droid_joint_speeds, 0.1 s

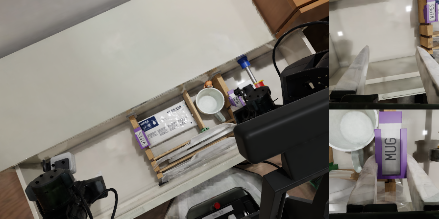R joints 27 136 -33 -75 -23 6, 313 -176 -84, 49 3 -87, 6 -100 0, 34. L joints 1 78 -20 -28 -5 4, 282 314 102, 37 -9 -92, -11 -99 6, 59. Camera 251 119 762, 17 -7 -98, -40 -92 0

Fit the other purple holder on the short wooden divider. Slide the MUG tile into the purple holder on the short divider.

[0.01, -0.02, -0.02, 0.14, 0.01, -0.02, 1.00, 0.07, -0.02, -0.01, 0.07, 0.09, -0.14, 0.39]
